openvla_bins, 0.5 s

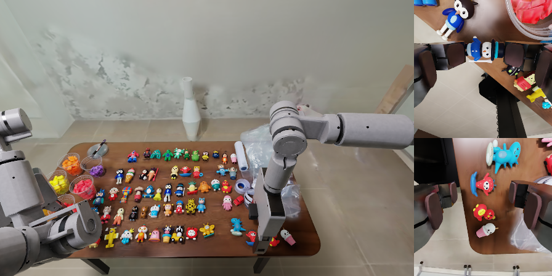R 174 340 709, 1 73 68, 8 -68 73, 101. L -561 360 721, 4 83 55, 75 -39 53, 42. Base. Camera 796, -1 -73 -68

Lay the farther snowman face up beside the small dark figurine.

128 128 128 128 128 128 255 128 142 138 127 127 128 102 128 128 128
